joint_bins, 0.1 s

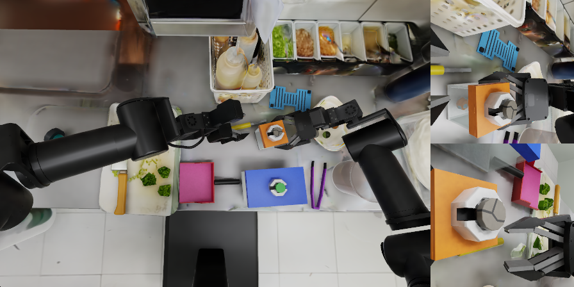R joints -30 -41 42 -62 -16 -19 82, 412 -202 48, -19 80 -57, 97 23 0, 64. L joints -68 30 -98 -95 61 20 -7, 436 -92 89, 18 -77 -61, -97 -23 0, 47. Camera 293 -6 707, 14 -1 -99, 0 -100 1

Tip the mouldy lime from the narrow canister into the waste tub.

128 128 128 128 128 128 128 129 127 129 129 126 129 128 128 115
